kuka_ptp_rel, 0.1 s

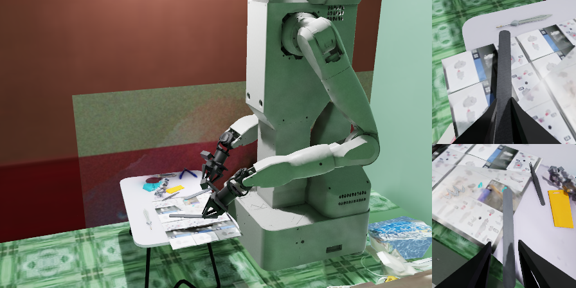R joints 38 -9 10 110 10 -26 16, 304 -113 51, 61 33 -72, 47 -88 -1, 37. L joints -25 21 -11 -105 7 31 9, 411 194 64, 65 -27 -71, -39 -92 0, 18. Camera 894 1714 926, -31 -89 -34, -94 33 0

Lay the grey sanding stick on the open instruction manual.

R: PTP_REL {A1 -0.10, A2 0.08, A3 0.08, A4 -0.17, A5 0.04, A6 0.07, A7 -0.03}
R: GRIP(35.7)
L: PTP_REL {A1 -0.71, A2 -1.61, A3 0.38, A4 -0.06, A5 0.12, A6 -0.01, A7 -2.49}
L: GRIP(12.5)
